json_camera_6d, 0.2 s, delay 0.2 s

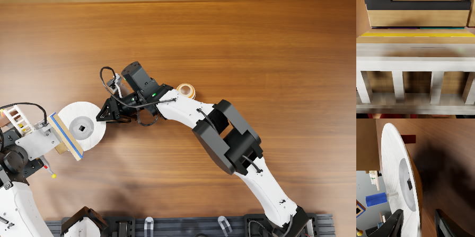R -224 1 901, -85 39 34, 43 14 89, 31. L -375 74 721, -30 -11 95, 50 83 25, 63. Camera 903, 0 -31 -95
{"right": {"position": [-0.224, 0.001, 0.901], "rotation": [-0.300, -0.909, 0.289, 0.427, 0.143, 0.893], "gripper": 0.031}, "left": {"position": [-0.375, 0.074, 0.721], "rotation": [0.811, -0.552, 0.192, 0.503, 0.827, 0.253], "gripper": 0.063}}

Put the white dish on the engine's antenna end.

{"right": {"position": [-0.224, 0.003, 0.903], "rotation": [-0.302, -0.907, 0.293, 0.429, 0.145, 0.891], "gripper": 0.031}, "left": {"position": [-0.375, 0.074, 0.721], "rotation": [0.811, -0.553, 0.193, 0.503, 0.826, 0.252], "gripper": 0.053}}
